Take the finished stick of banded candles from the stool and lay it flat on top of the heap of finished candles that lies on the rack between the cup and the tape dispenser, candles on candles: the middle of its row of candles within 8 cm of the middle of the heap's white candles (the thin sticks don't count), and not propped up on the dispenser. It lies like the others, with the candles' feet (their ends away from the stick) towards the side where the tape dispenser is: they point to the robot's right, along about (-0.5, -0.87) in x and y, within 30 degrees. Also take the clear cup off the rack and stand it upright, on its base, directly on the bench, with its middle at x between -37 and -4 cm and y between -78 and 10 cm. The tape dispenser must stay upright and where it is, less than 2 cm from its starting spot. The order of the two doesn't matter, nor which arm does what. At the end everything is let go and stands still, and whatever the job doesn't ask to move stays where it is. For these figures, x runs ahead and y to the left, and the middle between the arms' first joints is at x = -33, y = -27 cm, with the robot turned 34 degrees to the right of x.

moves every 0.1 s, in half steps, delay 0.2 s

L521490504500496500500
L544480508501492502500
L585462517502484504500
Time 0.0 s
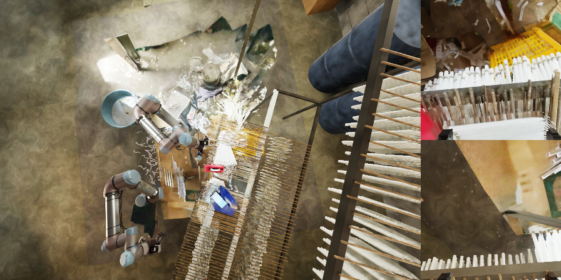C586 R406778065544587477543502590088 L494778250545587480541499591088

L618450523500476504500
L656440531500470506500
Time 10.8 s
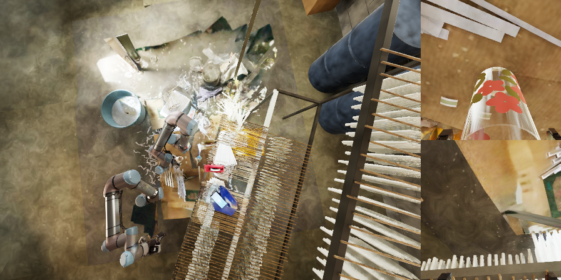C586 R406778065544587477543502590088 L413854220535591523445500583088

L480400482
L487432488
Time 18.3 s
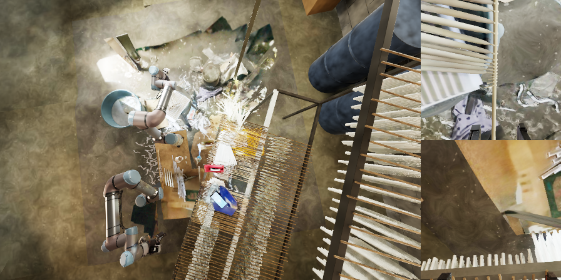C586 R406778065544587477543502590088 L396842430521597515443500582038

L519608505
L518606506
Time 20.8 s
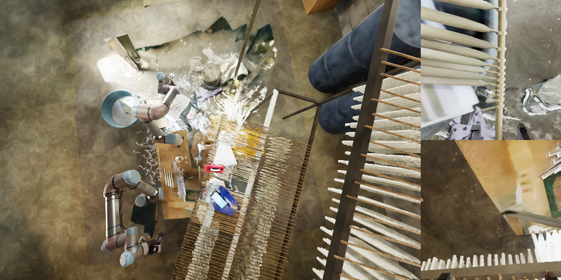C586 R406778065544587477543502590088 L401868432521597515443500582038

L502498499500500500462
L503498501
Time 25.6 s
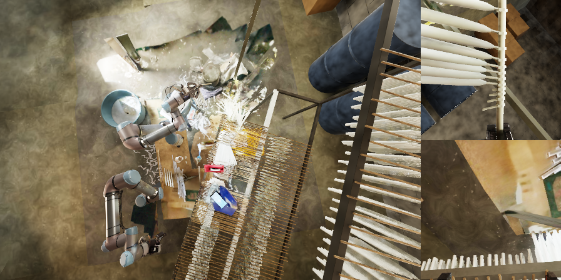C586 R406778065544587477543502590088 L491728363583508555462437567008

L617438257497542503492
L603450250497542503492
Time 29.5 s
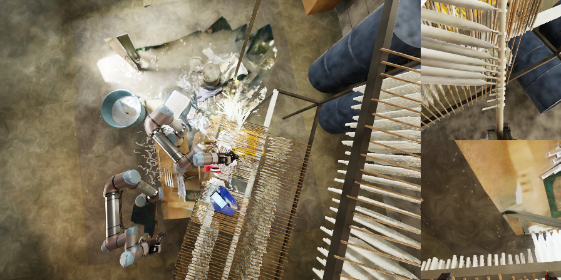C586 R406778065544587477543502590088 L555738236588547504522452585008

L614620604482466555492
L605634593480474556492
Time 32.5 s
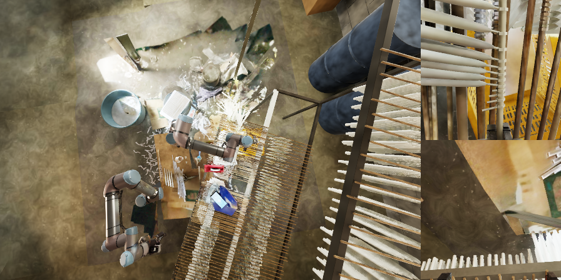C586 R406778065544587477543502590088 L585803257525597493527500596008

L496478502500500500511
L490458502
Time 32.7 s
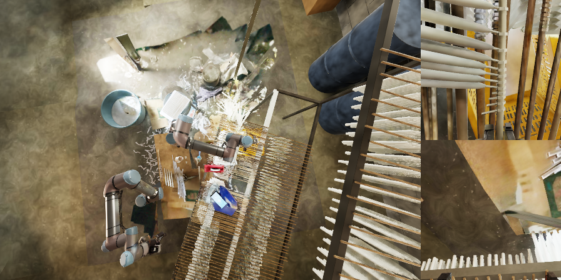C586 R406778065544587477543502590088 L585803258525597493527500596024

L478422505
L465392510
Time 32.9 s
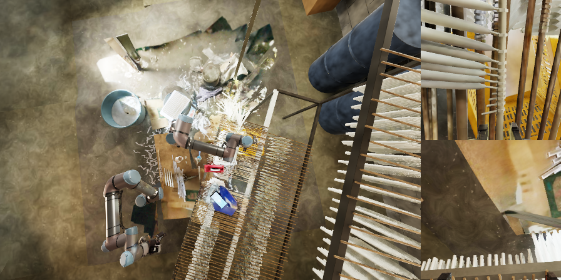C586 R406778065544587477543502590088 L585803258524597494527500596024

L445366514499500498521
L430350518499500498521
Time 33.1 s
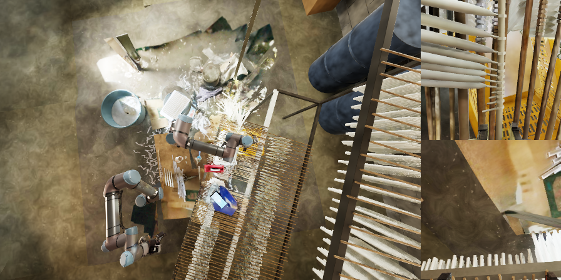C586 R406778065544587477543502590088 L583798258524597494527500596024

L424354520499500498532
L424364520499500498532
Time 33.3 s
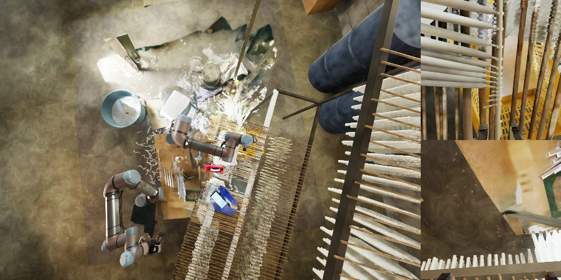C586 R406778065544587477543502590088 L580790259524597494527500596024

L436390518499500498527
L447412513500500500516
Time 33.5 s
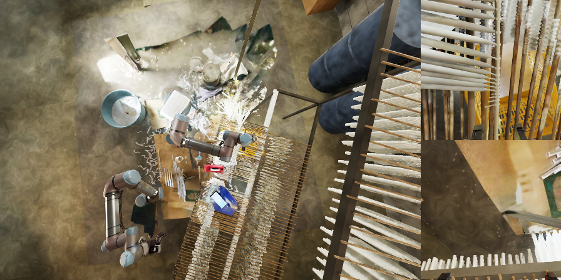C586 R406778065544587477543502590088 L575782260524597493527500596045

L464440508500500500509
L478462505500500500505
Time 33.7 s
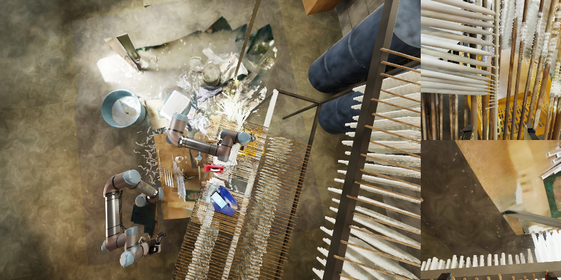C586 R406778065544587477543502590088 L570774262524597493527500596057

L488478503
L496486500
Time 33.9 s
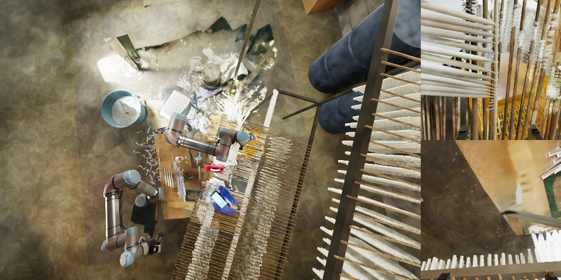C586 R406778065544587477543502590088 L569772262524597493527500596060

L498490501
L500492500
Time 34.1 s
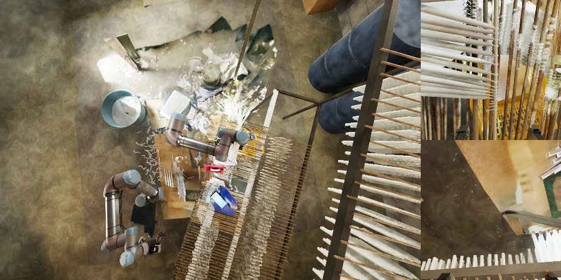C586 R406778065544587477543502590088 L568772262524597494527500596060

L502494499
L502494499
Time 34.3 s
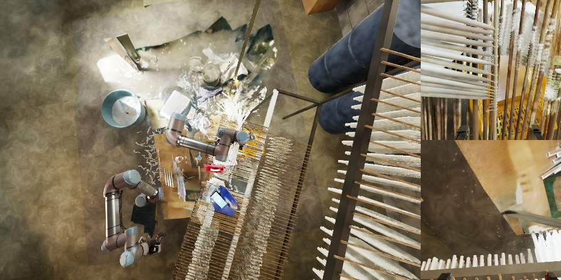C586 R406778065544587477543502590088 L568771262524597493527500596060

L502494499
L502494499
L502496499
L502496499
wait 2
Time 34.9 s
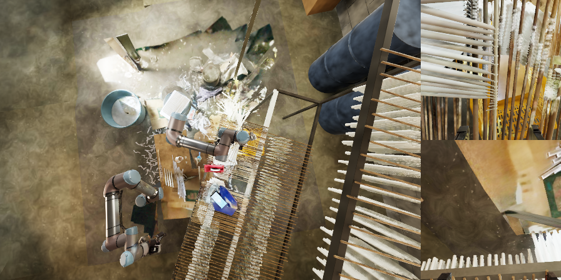C586 R406778065544587477543502590088 L568771262524597493527500596060

hold
hold
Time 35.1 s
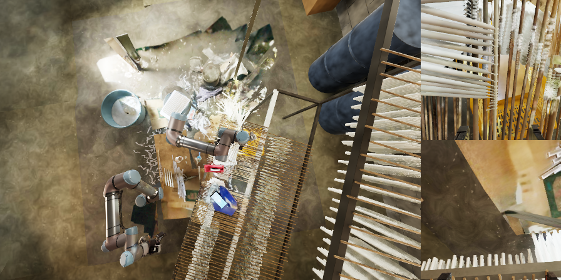C586 R406778065544587477543502590088 L568771262524597493527500596060

hold
hold
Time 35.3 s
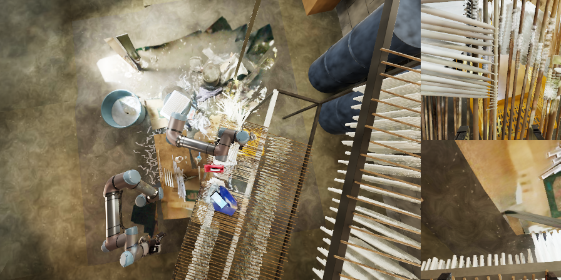C586 R406778065544587477543502590088 L568771262524597493527500596060

hold
hold
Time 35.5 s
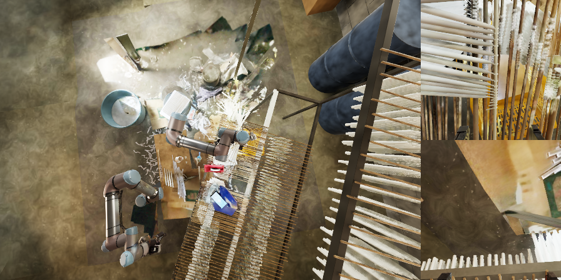C586 R406778065544587477543502590088 L568771262524597493527500596060

hold
hold
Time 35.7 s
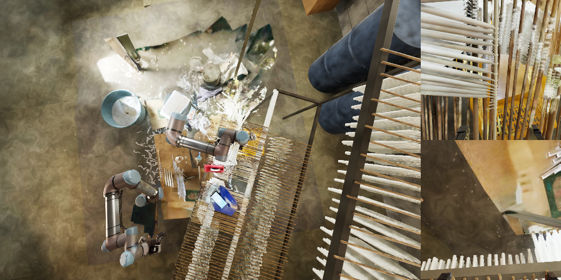C586 R406778065544587477543502590088 L568771262524597493527500596060

hold
hold
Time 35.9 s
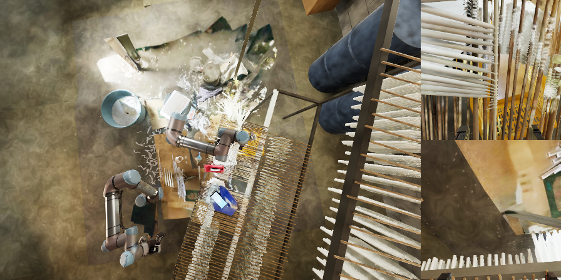C586 R406778065544587477543502590088 L568771262524597493527500596060

hold
hold
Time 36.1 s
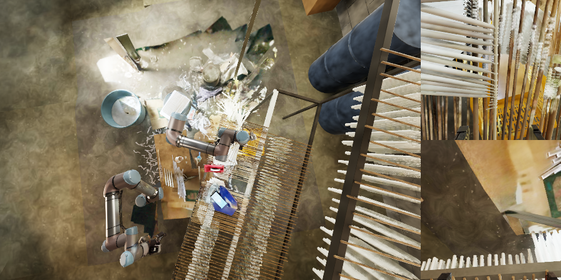C586 R406778065544587477543502590088 L568771262524597493527500596060

done
